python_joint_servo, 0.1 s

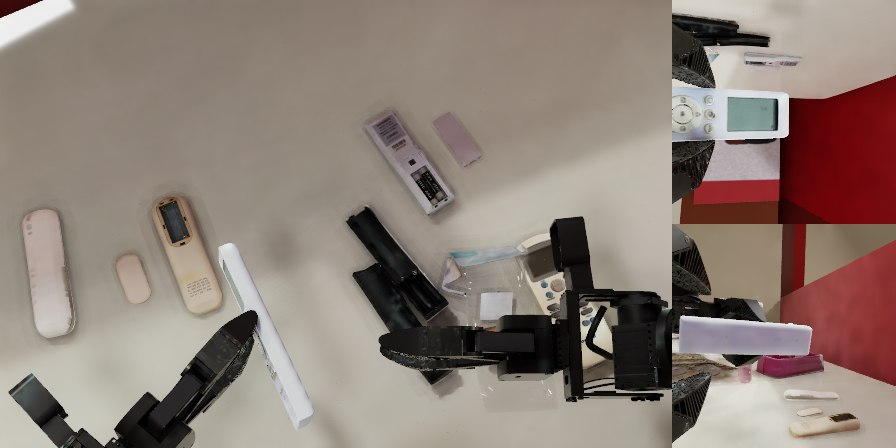R joints 19 -35 10 -97 -89 47 36, 278 -77 193, 39 92 -6, 1 -7 -100, 71. L joints 5 42 -32 -98 107 27 -18, 347 23 181, 47 -87 -15, 6 -14 99, 48. Camera 154 16 1181, 25 -10 -96, -38 -92 0
right.servo_j([0.333, -0.618, 0.169, -1.695, -1.551, 0.821, 0.621])
right.gripper.move(0.071)
left.servo_j([0.084, 0.740, -0.556, -1.706, 1.867, 0.477, -0.311])
left.gripper.move(0.048)

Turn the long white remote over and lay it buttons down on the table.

right.servo_j([0.308, -0.547, 0.218, -1.672, -1.536, 0.805, 0.616])
right.gripper.move(0.072)
left.servo_j([0.014, 0.683, -0.567, -1.571, 1.816, 0.573, -0.487])
left.gripper.move(0.004)
